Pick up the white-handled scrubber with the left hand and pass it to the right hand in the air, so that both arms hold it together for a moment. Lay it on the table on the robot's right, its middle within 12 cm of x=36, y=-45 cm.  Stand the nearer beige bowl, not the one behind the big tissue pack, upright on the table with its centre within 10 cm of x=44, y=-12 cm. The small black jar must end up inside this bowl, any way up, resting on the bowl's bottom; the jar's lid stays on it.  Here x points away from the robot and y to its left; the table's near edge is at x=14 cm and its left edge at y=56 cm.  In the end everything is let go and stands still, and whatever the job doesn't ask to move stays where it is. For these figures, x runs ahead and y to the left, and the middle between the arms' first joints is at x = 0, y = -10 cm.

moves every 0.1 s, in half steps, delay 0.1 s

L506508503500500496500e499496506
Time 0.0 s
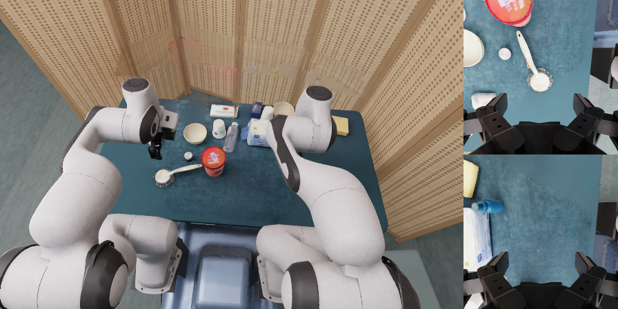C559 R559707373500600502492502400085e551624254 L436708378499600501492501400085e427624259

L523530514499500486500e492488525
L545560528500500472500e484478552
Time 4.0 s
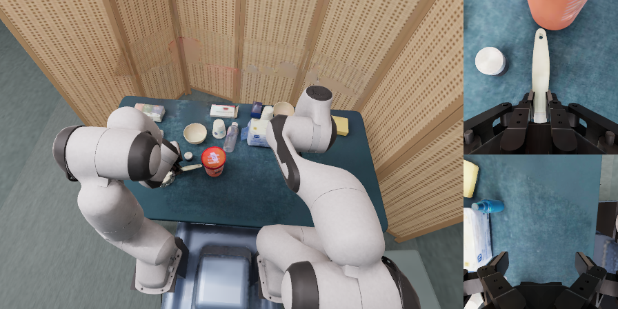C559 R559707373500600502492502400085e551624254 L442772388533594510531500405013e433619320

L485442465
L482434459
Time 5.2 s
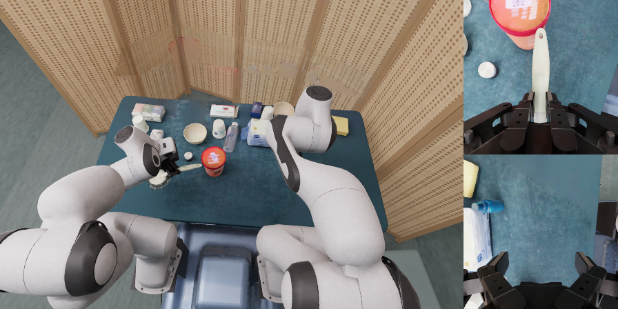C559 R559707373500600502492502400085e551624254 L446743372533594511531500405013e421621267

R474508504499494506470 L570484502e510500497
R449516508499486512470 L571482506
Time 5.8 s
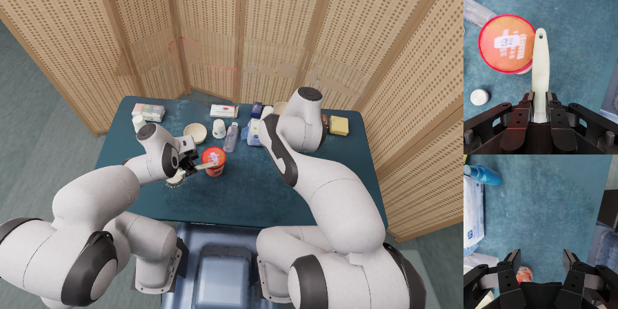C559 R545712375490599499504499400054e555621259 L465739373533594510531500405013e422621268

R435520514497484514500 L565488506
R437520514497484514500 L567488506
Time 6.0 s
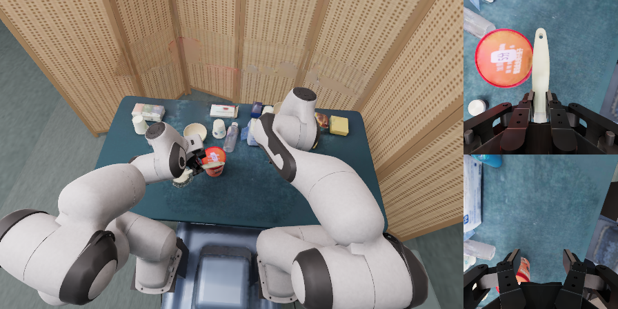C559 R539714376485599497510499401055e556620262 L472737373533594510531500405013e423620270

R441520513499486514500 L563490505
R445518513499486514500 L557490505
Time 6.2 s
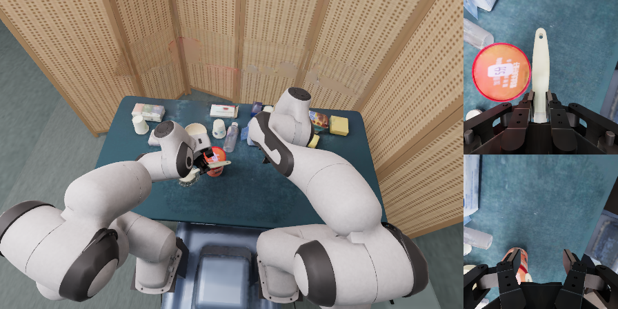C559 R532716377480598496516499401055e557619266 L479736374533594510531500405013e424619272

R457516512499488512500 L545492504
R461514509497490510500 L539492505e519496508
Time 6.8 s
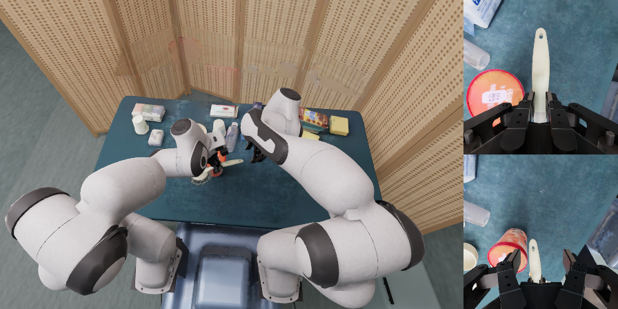C559 R521720379471595492526499403055e558617274 L491734374533594510531500405013e428618276

R482506506500496504500 L516498501
R486506505498498504500 L514498501
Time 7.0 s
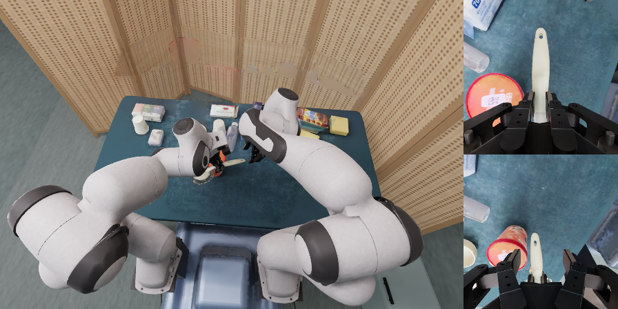C559 R519721380471595491528500404055e557617275 L493734374533594510531500405013e428618277

R486504505498496504500 L514498503
R486504505 L514496503
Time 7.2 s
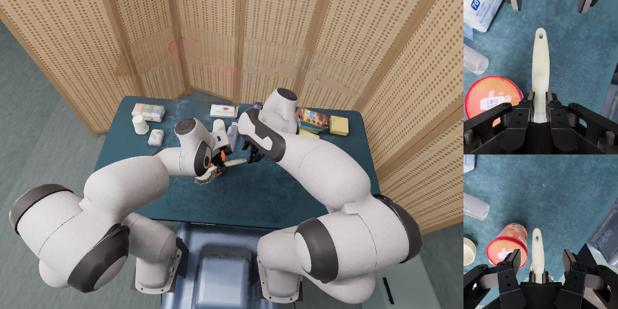C559 R517721380469595490529500404055e557617276 L494733374533594510531500405013e429618277

R486504505500496504500 L514498503
R486504505 L514498501
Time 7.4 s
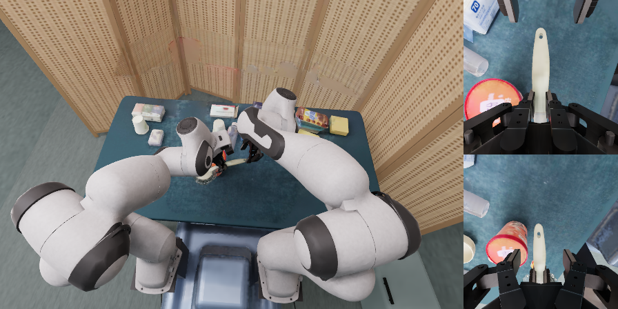C559 R516722380469594490530500405055e557616278 L496733375533594510531500405013e429618278

R490504503 L508498501
R496502502
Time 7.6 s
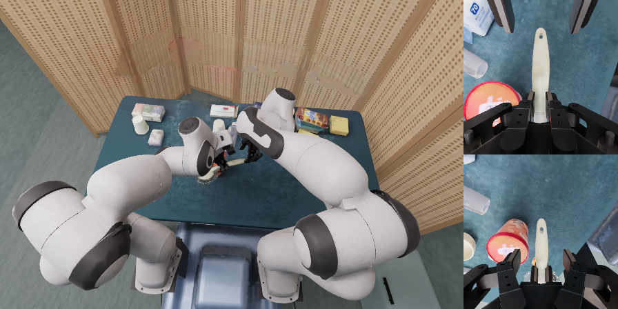C559 R515722380468594490531500405055e557616278 L497733375533594510531500405013e429618278

hold
hold
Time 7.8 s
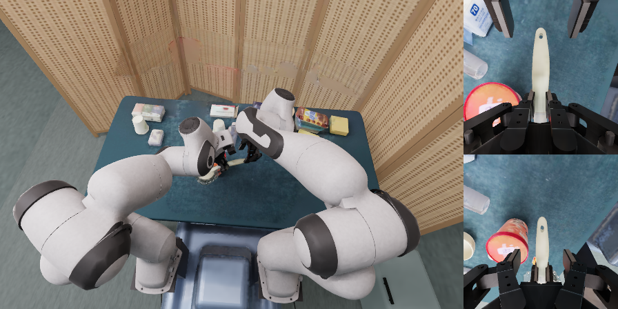C559 R515722380468594490531500405055e557616278 L497733375533594510531500405013e429617278

hold
R496516500
R492530499
R490536497
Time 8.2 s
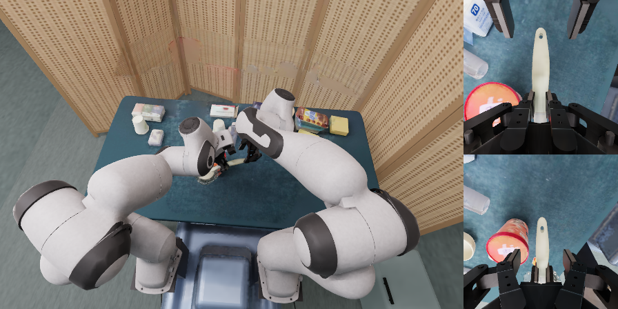C559 R514723380468594490531500405055e557616279 L497733375533594510531500405013e429617278

R490528497
R494518499
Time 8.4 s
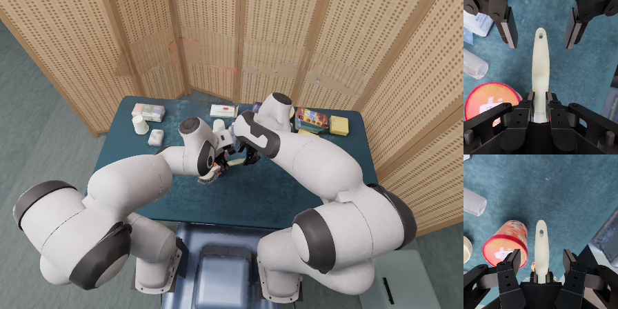C559 R513727380468594490531500405055e556616281 L497733375533594510531500405013e429617278

R494518499
R496518498
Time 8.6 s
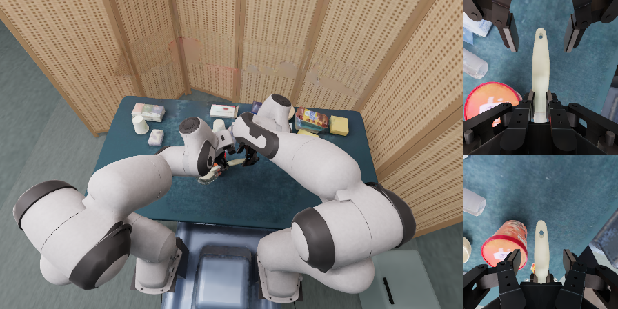C559 R513729380468594490531500405055e556616282 L497733375533594510531500405013e429617278

R494514499
R496514498
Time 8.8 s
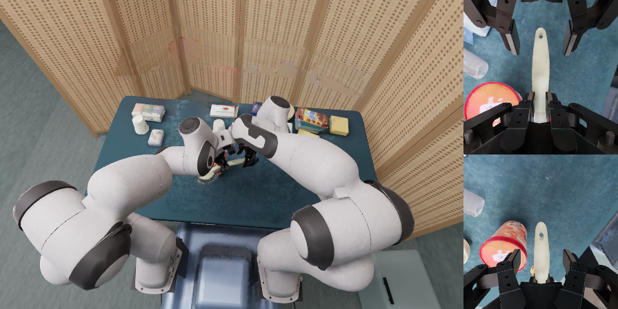C559 R513730380468594490531500405055e556616283 L497733375533594511531500405013e429617278

R494514499
R494516499
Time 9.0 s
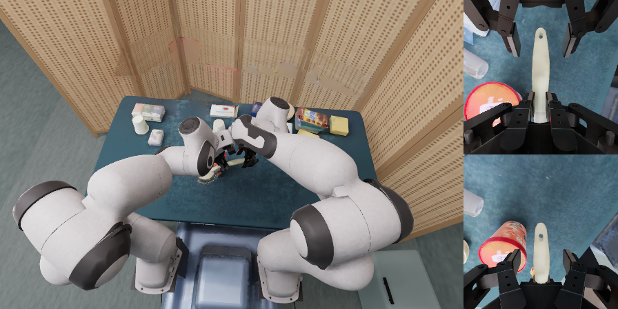C559 R512732379468594490531500405055e556616283 L497733375533594511531500405013e429618278

R494514499
R498508498500500500460
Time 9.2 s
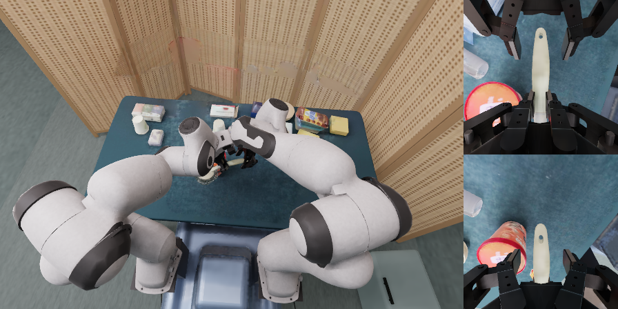C559 R512733379468594490531500405055e555616284 L497733375533594511531500405013e429618278

R498504500500500500460
R498502500500500500460
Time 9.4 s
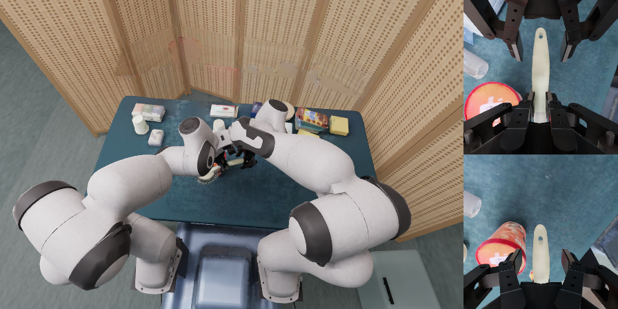C559 R512734379468594490531500405052e555616285 L497733375533594511531500405013e429618278

R498502500500500500460
R498502500500500500468
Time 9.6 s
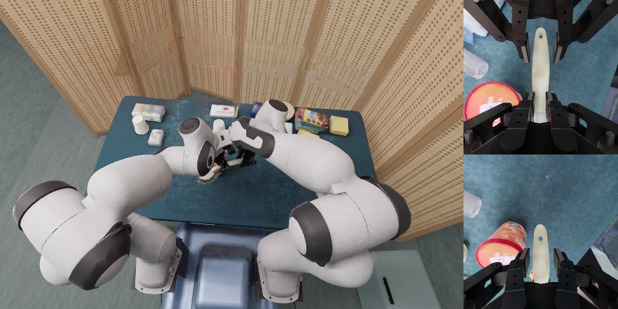C559 R512734379468594490531500405032e555616285 L497733375533594511531500405013e429618278

R498502500500500500478
R500502498500500500482
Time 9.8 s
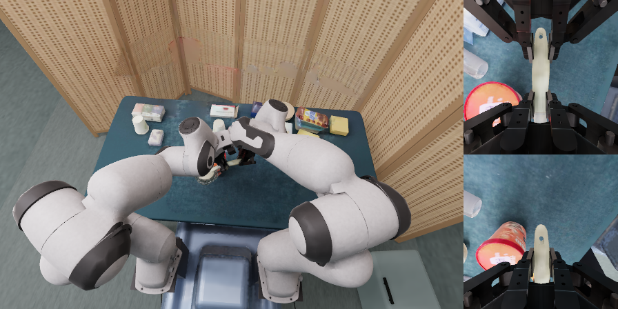C559 R511734379468594490531500405018e555616285 L497733375533594510531500405013e429618278

R500502500500500500483
R500502500500500500484
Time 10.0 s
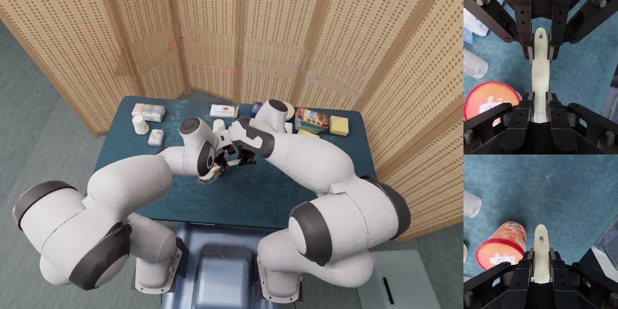C559 R511734379468594490531500405016e555616285 L497733375532594510531500405013e429618278

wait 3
L500500502500500500532
L500498500500500500532
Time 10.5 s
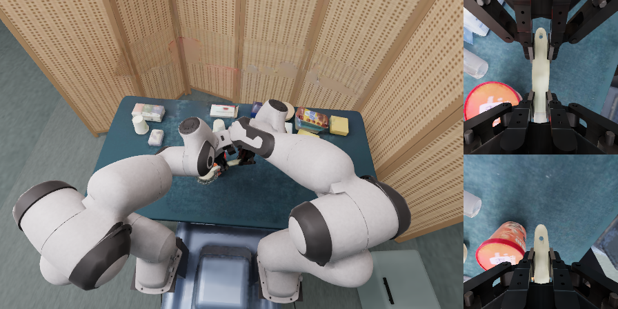C559 R511734379468594490531500405016e555616285 L497733375532594510531500405013e429618278

L500498500500500500531
L500500498500500500523
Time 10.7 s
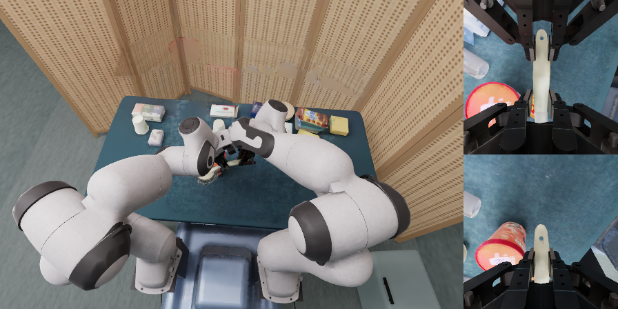C559 R511734379468594489531500405016e555616285 L497732375533594511531500405026e429618278

R500496500 L483482493498500500515
R500496500 L469460489498500500507
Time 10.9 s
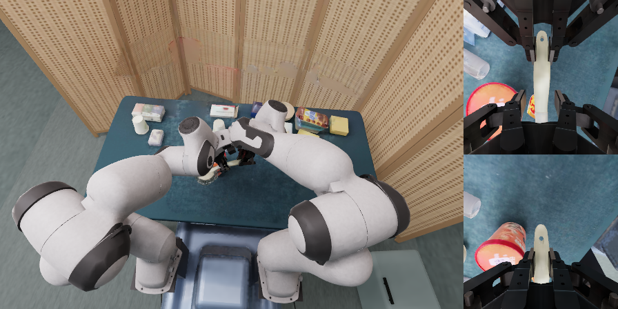C559 R511734379468594489531500405016e555616285 L497732375533594511531500405038e429618278

L448452497498498504517
L440464507497494508517
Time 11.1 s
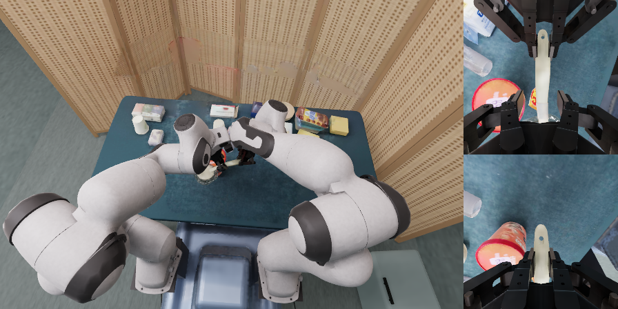C559 R511734379468594490531500405016e555616285 L494728375533594511531500405045e427619273

R516492499 L438490527495492508517
R532486501 L443500539493494507512
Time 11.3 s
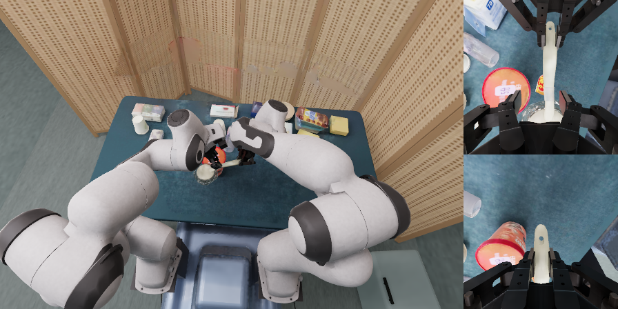C559 R511734379468594490531500405016e555616285 L488724375530595512533501406050e426621267

R556496501 L448514545495494506500
R564514502 L452520544495494508500
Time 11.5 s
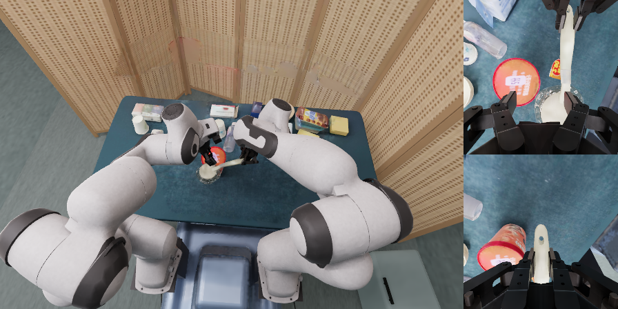C559 R514733379468594490530500405016e556616284 L482723379528595511536500407062e428620268

R568528502 L452522544495494508500
R567528504 L452520546495494508500
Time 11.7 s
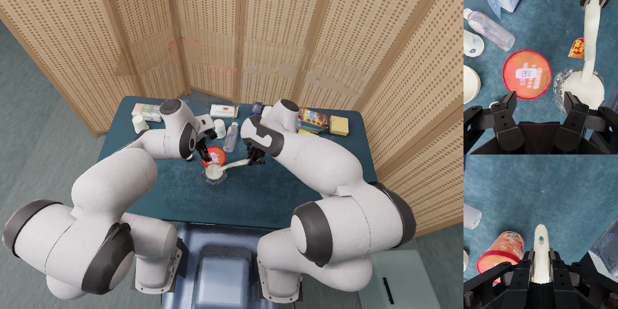C559 R522734379467594490530500405016e557616283 L476725385524597510539500408062e430619274

R567526504 L452520548495494506500
R567528504 L454520546495494506500
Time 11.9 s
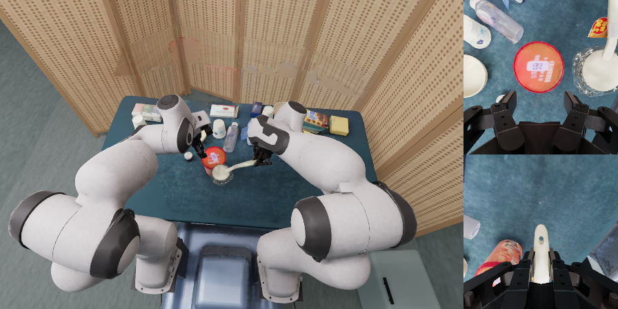C559 R527736380467594490530500405016e557616284 L471727389522597509541499409062e431618278

R567528504 L452520544495494506500
R567528506 L452520546495494508500
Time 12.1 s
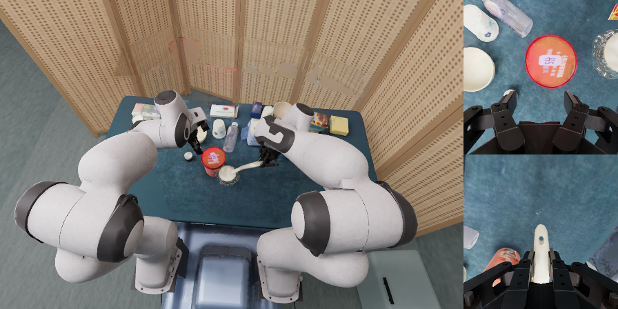C559 R536739380467594490530500405016e557616286 L465729395519598508544499410062e433616285

R567528504 L454524546495492508500
R567528506 L454528546495492508500
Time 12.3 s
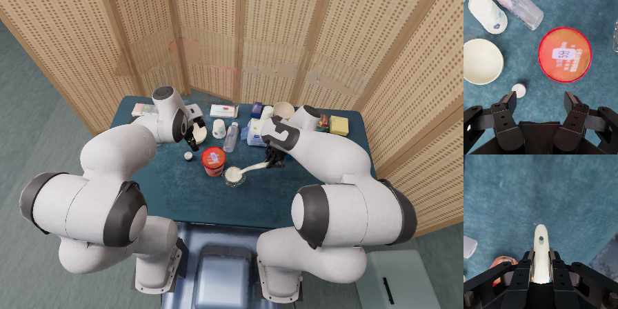C559 R543742380467594490530500405016e558616288 L460730399516599507547499411062e433616290

R567528506 L457540542495494506500
R567528506 L461546538495494506500
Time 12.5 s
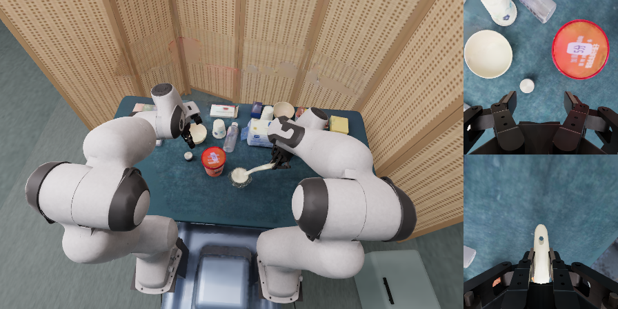C559 R548744380467594490530500405016e558616290 L456732403513599506549499413062e433616295

R567528504 L472560528495494508500
R567526506 L480564522497492508500
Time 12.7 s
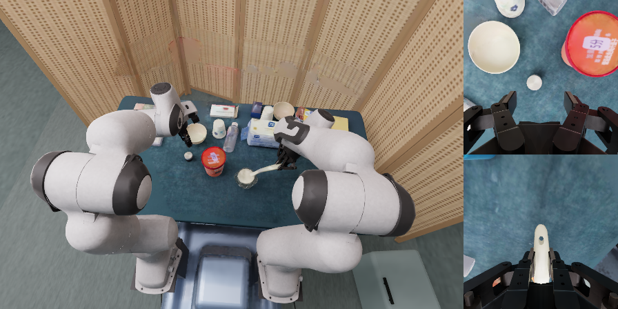C559 R556748381467594490530500405016e559616295 L451738408510599504551499414062e433616304

R567526506 L491568511497492506500
R569526506 L494566505497494506500
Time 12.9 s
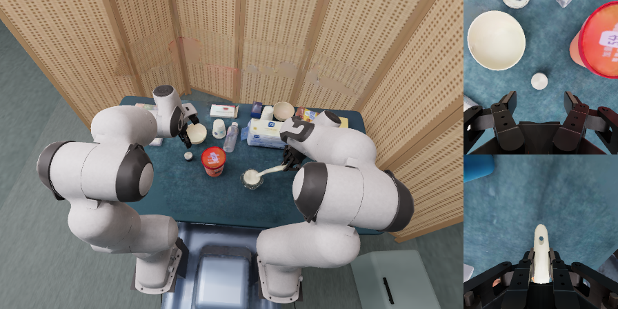C559 R561749381467594490530500405016e559616297 L450743409508600504553499415062e433617309

R567528504 L498556500497496506500
R567528504 L500548500497496506500
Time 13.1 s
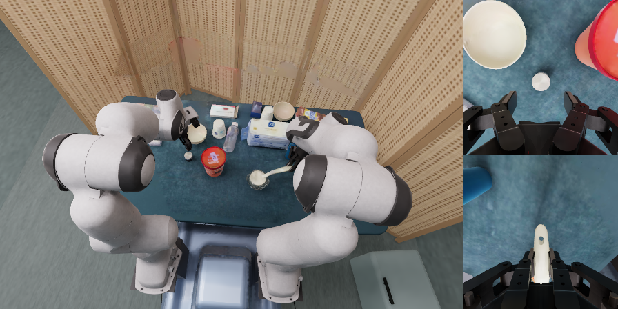C559 R570753382467594490530500405016e560617302 L449751410505600503556499417062e432618315

R567528506 L500540500496496504500
R567528506 L500536500
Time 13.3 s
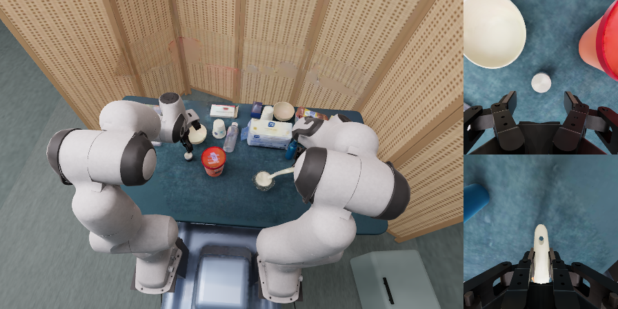C559 R577755382468594490531500405016e561618306 L449755410503600502557500418062e432619319

R561530507 L502530500498498502500
R555532505 L502526498
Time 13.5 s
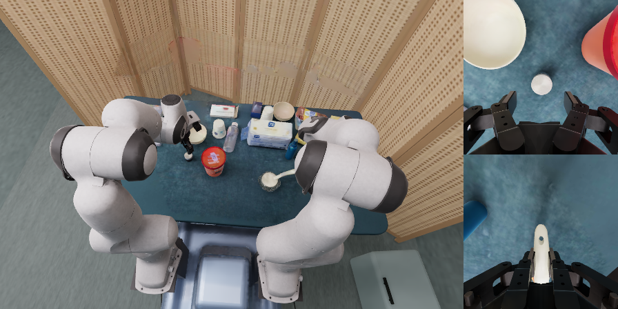C559 R582757382468594490530500405015e562619310 L449757410503600501557500418062e432620321

R545532504 L500522500498498502500
R537532505 L500520500
